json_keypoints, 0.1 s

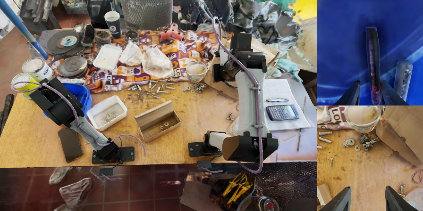R 250 -257 275, 47 0 -88, 0 -100 1, 37. L 257 459 18, 8 3 -100, 55 -84 2, 23. Camera -179 25 874, 45 -3 -89, -7 -100 0
{"right": {"points": [193.5, -256.6, 381.5, 249.5, -228.8, 275.3, 249.6, -285.5, 275.6]}, "left": {"points": [248.2, 455.3, 137.5, 269.0, 440.7, 18.3, 245.7, 476.5, 17.5]}}

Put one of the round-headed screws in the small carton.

{"right": {"points": [193.7, -256.6, 381.6, 249.7, -228.3, 275.4, 249.8, -285.9, 275.7]}, "left": {"points": [251.5, 460.2, 146.7, 276.4, 449.1, 27.7, 252.2, 486.1, 27.4]}}
